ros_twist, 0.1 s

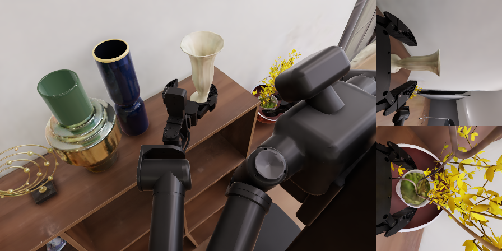R 413 -360 70, 78 25 -57, 31 -95 1, 105. L 349 141 574, 61 -79 0, -79 -61 0, 105. Camera -165 514 1142, 53 -34 -78, -60 -80 -5

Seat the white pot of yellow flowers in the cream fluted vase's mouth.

right_twist: {linear: {x: 0.019, y: 0.005, z: -0.006}, angular: {x: 0.00, y: 0.00, z: 0.00}}
right_gripper: {position: 0.105}
left_twist: {linear: {x: 0.000, y: 0.000, z: 0.000}, angular: {x: 0.00, y: 0.00, z: 0.00}}
left_gripper: {position: 0.105}
